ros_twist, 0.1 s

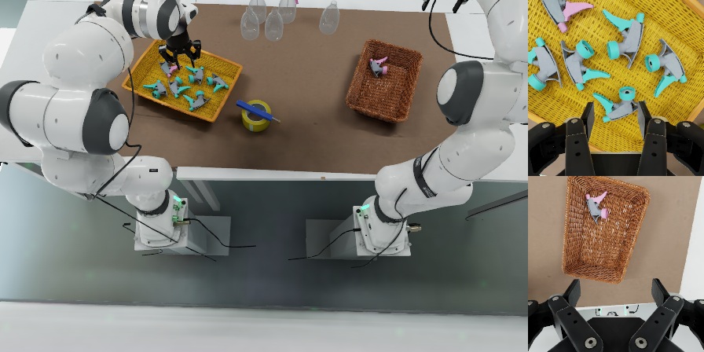R 515 -480 356, -14 0 -99, -9 -100 1, 88. L 444 319 165, -4 0 -100, 21 -98 -1, 48. Camera -278 19 1054, 33 1 -94, 3 -100 0

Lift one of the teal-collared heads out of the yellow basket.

right_twist: {linear: {x: 0.000, y: 0.000, z: 0.000}, angular: {x: 0.00, y: 0.00, z: 0.00}}
right_gripper: {position: 0.088}
left_twist: {linear: {x: -0.027, y: -0.035, z: -0.161}, angular: {x: 0.02, y: -0.04, z: 0.08}}
left_gripper: {position: 0.048}
